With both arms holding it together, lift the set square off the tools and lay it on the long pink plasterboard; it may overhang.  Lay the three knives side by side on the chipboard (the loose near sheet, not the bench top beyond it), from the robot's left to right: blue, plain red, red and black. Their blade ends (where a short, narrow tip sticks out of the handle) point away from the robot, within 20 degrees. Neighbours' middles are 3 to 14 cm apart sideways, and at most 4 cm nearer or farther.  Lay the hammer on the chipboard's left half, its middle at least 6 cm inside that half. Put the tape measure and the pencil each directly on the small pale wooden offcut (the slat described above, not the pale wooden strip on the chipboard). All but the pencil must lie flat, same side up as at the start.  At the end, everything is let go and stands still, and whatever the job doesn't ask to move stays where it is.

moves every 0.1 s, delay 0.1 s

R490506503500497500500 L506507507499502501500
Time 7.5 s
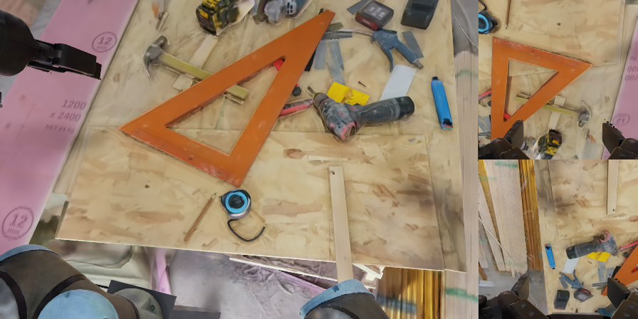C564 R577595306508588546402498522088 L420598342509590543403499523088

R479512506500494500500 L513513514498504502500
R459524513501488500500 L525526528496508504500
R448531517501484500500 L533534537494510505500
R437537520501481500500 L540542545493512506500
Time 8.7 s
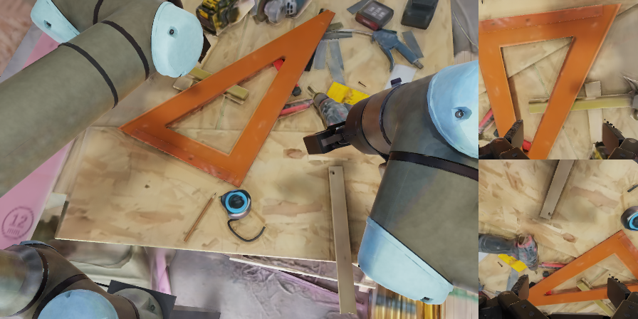C564 R518630324479587544408498460088 L457636384503598519421490561088

R434540520501480500500 L542543547493513507500
R434540520500480500500 L542543547493513507500
R434540520500480500500 L542544547492513507500
R434540520501480500500 L540541545493512506500
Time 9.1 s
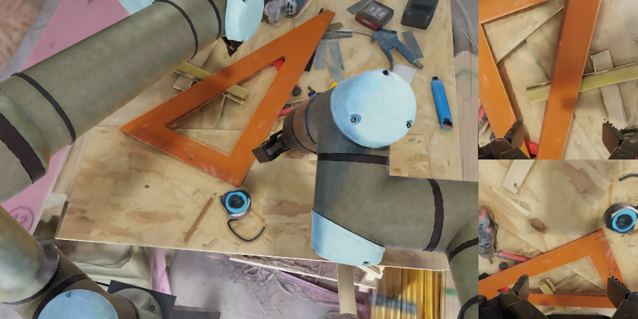C564 R494645331469587538421498439088 L471652401496599510433490573088

R434540520501480500500 L538540543493512506500
R434539520501480500500 L529530532495509504500
R433539520500480500500 L521522523496507504500
R436538520501481501500 L509510510498503501500
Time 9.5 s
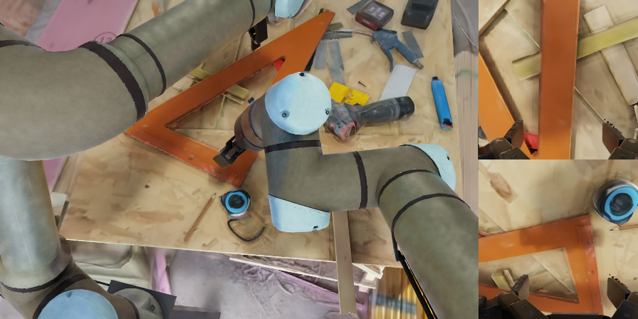C564 R470659338460587530438499421088 L482663414491600504442492581088

R439537519501482501500 L505505505
R454528514501486500500
R467520510500489500500
R485509505500495500500
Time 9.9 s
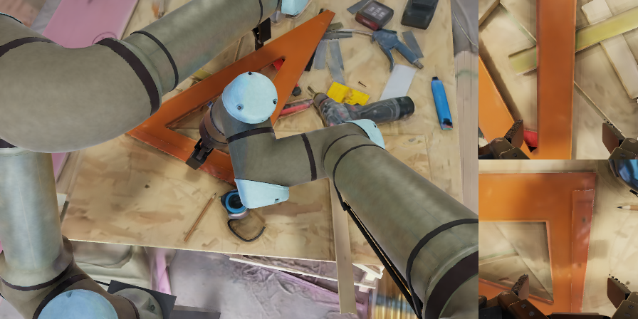C564 R453670343455586523454499411088 L483664415491600503444492582088

R493504502
hold
hold
hold
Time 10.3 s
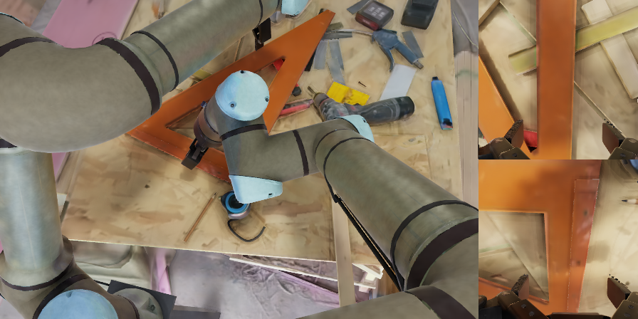C564 R451671343454586521455499410088 L483664415491600503444492582088

hold
R500513499 L500511500
R500526498 L500523499
R500539497 L500544499
R499540498 L501556498500500501500
R499532498 L501554499
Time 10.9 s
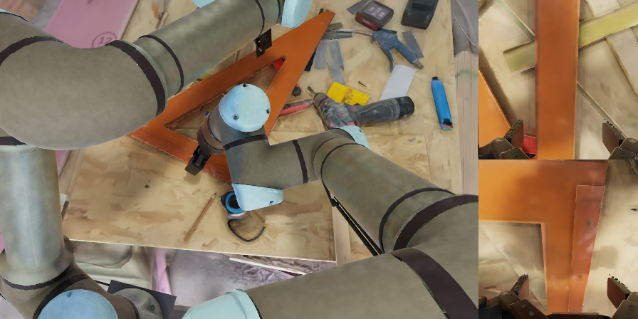C564 R451680343454586522455499410088 L484674415491600503444492582088

R500523499 L500544498
R500510499 L500528499
R501505500 L499520498
L500509499
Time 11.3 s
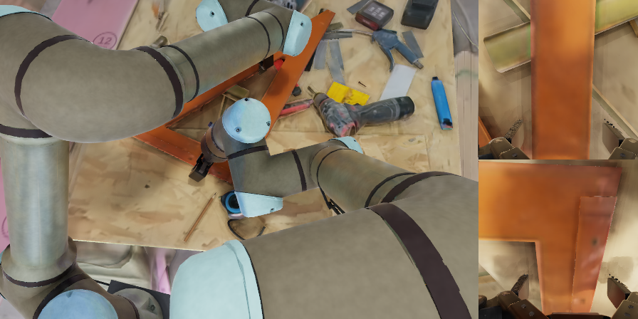C564 R451687343454586522455499410088 L484689415491600503444492582088

L499504499
R500501500500501500460 L500501500500500500460
R500501500500501500460 L500500500500500500460
R500501500500500500460 L500500500500500500460
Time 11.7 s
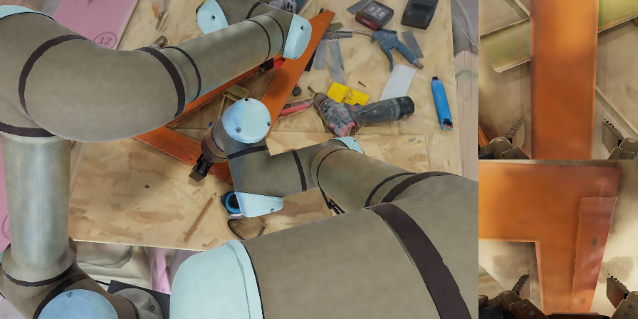C564 R451687343454586522455499411068 L484690415491600504444492582069

R500501499500500500460 L500500499500500500460
R500501499500500500460 L499500499500500500460
R500501499500500500460 L499500499500500500460
R500492500499500500460 L499492500500500500460
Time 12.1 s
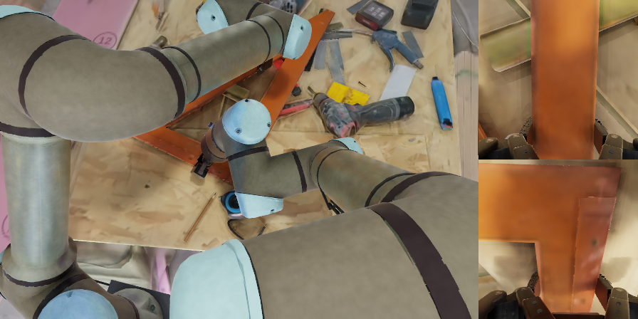C564 R451687343454586522455499411064 L484690415491600504444492582066

R500484499 L499483500
R500473500 L500472500
R500468501 L500465501
R500470501 L500468501
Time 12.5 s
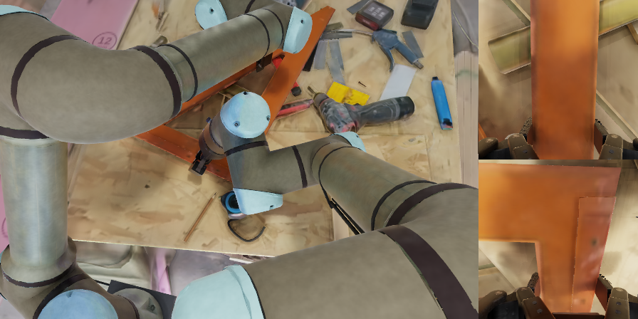C564 R451681342454586521455498411064 L484685415491600503444492582067

R500475501 L500473501
R500486501 L500484500
R500493501 L500491501
L500496501
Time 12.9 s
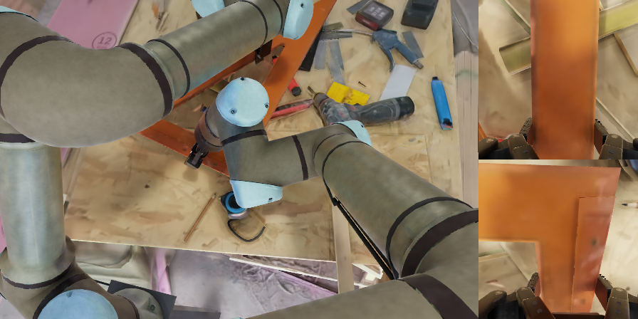C564 R451674342454586521455498411064 L484677415491600503444492582067

L500497500
L500497500
L500497500
L500498500
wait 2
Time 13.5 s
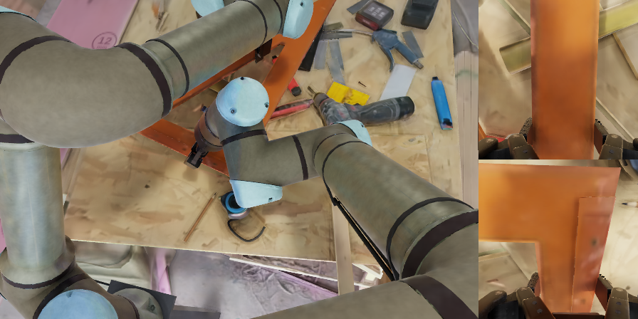C564 R451673342454586521455498411064 L484677415491600504444492582067

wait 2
R491497495 L489497495
R481494489500499500490 L478494490
R462488479500497499490 L456488481500498500490
R452485473500496499490 L443485476499497499490
R440482468500496498490 L430483472499496499490
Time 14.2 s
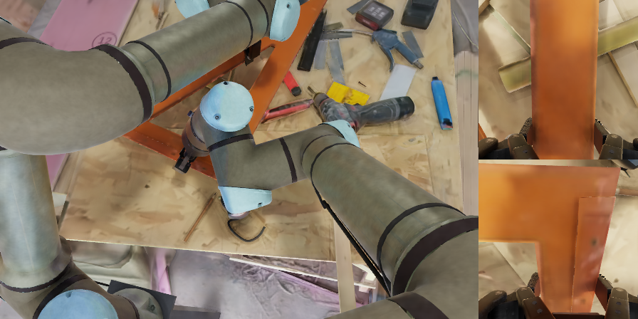C564 R440670336454587520458498409065 L471673409491600503442492581067

R438483469500497499490 L429484472499496498490
R435485472500496498490 L425486476500496499490
R434488475500496499490 L424488479500496498490
R433492480500496498490 L423491483500496499490
